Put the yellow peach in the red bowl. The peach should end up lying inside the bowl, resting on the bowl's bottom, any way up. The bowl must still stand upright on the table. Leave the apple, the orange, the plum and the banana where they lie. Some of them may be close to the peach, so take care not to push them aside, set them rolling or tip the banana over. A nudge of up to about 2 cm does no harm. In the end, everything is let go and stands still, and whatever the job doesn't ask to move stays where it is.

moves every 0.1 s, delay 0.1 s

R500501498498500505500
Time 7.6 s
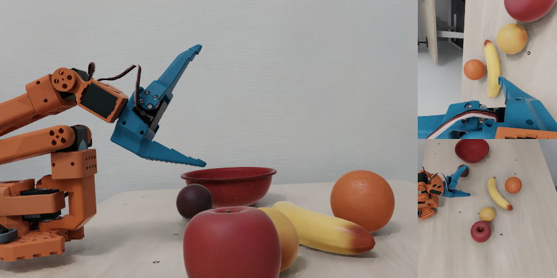C502 R504502367582556492443582490111

R500505496497500511500
R501506494497500516493
R502506492496500518493
R502506490496500518490
R501506490497500518494
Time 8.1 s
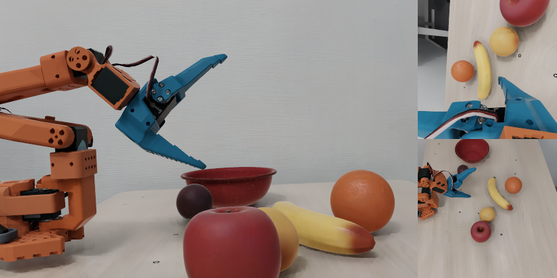C502 R505503366569571490428568485104

R501507490498500519492
R501508490499500520495
R501508490500500520493
R501508489501499520495
R501508489501499520492
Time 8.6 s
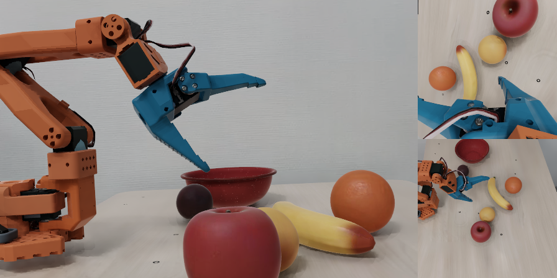C502 R506505361545589489411542481093

R501509488502499519494
R501510488503499517492
R501509489503500515495
R500508491503500512500
R499506494502500508500
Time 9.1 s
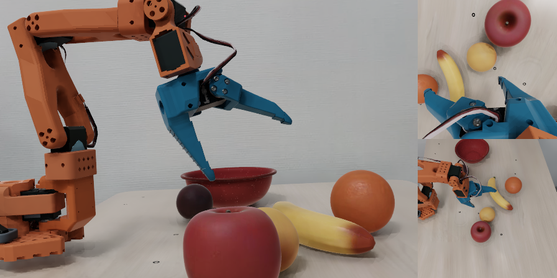C502 R508508356519598492404517478083

R499506495502501507500
R499507494502501507500
R499508493502501507500
R499508493503501507500
R499506495502501505500
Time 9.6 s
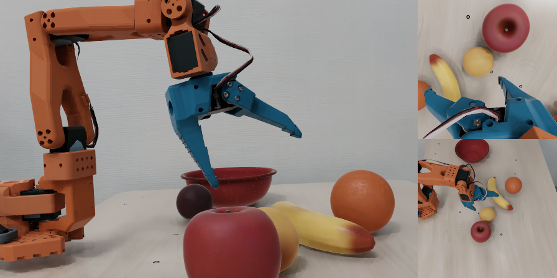C502 R508509354510599494403509479083

R498504498501501503500
R498504499
R498504499
R498503499
R498503499
R498504499
R498504499
R498503499
R498503499
R498504499
R497504499501501503500
R498503499
R498518497502501504500
R498529496502501505500
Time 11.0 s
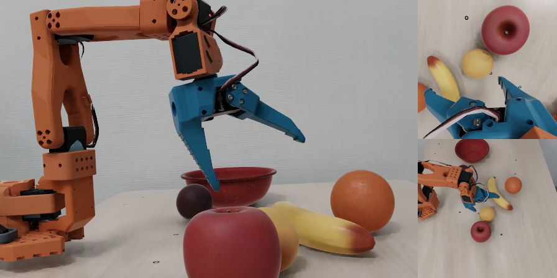C502 R509510353509599495403507479083

R496525497502502505500
R497520497501501503500
R498520498
R497520499501501504500
R497514499501501503500
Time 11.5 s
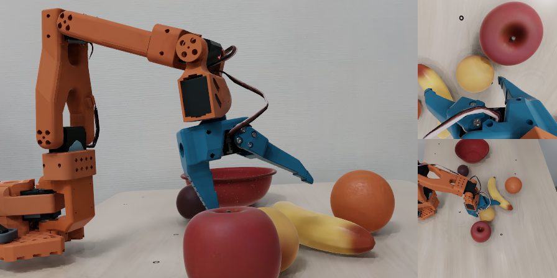C502 R510520352506600496402505479083

R497512499501501503500
R499511499
R499512500
R500511499
R499511500
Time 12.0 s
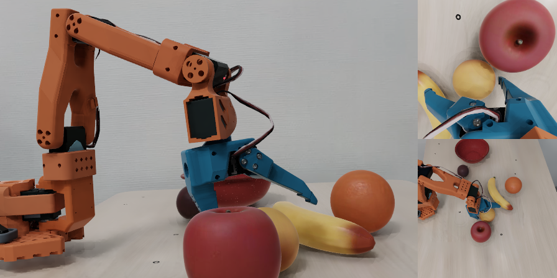C502 R510525352505600496402504479083

R499511500501500502500
R499508500
R498505500501500502460
R498503500500500501460
R498503500501500501460
